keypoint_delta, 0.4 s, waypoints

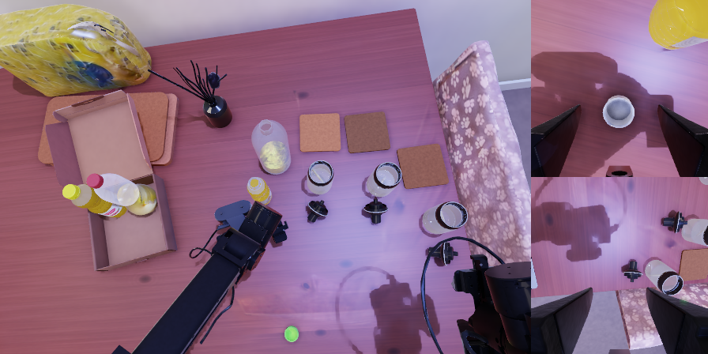R 233 598 -56, -6 98 18, -8 -18 98, 56. L -130 831 75, -8 97 24, 95 0 32, 78. Camera 851, -12 96 25, 99 12 0

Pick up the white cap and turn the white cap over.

R500500500 L500502501496501497504501500
